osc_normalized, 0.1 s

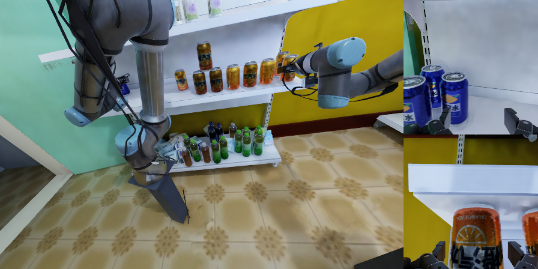R 551 -80 768, 89 30 -35, -32 95 0, 85. L 343 828 827, 81 49 -31, 51 -86 0, 74. Camera -261 41 997, 70 37 -61, 34 -92 -17

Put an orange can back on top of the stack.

[0.003, 0.001, 0.000, 0.000, 0.000, 0.000, -0.93, 0.000, 0.000, 0.000, 0.000, 0.000, 0.000, -0.69]
